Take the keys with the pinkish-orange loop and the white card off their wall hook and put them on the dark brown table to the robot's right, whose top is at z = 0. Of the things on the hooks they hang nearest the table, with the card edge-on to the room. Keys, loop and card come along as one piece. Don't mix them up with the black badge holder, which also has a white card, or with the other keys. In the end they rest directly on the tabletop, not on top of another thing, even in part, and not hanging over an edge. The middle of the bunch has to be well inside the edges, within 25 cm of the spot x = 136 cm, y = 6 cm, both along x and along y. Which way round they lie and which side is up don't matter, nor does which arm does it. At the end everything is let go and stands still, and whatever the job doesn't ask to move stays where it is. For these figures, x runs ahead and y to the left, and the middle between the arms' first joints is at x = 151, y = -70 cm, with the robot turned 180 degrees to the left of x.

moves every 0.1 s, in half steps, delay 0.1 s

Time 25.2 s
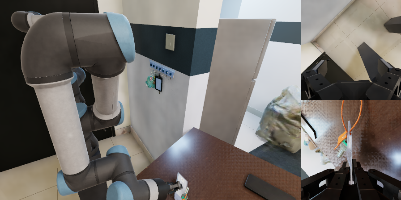C528 R529650350571554546432570521003 L432570540498600498477498403085

R500506500
R501506498
R501508498
R501508498
R500508500
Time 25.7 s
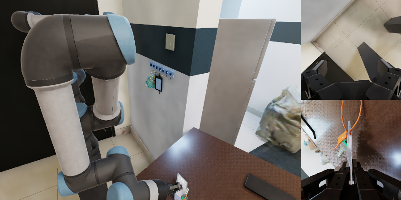C528 R529651350571554546432570521003 L432570540498600498477498403085

R500506500
R500504500
hold
hold
hold
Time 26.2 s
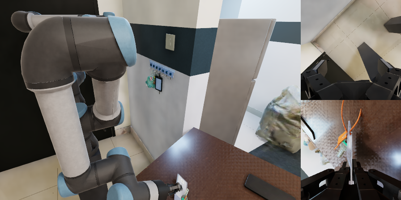C528 R529652349571554546432570521003 L432570540498600498477498403085

hold
R500500500500500500526
R500500500500500500526
R500500500500500500526
R500500500500500500526
R500500500500500500515
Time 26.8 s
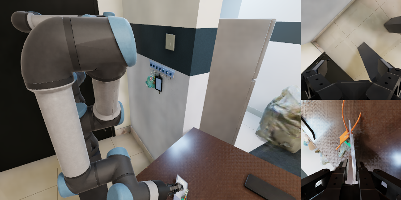C528 R529652349571554545432571521021 L432570540498600498477498403085

hold
hold
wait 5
R489500500
R477500497
R477500497
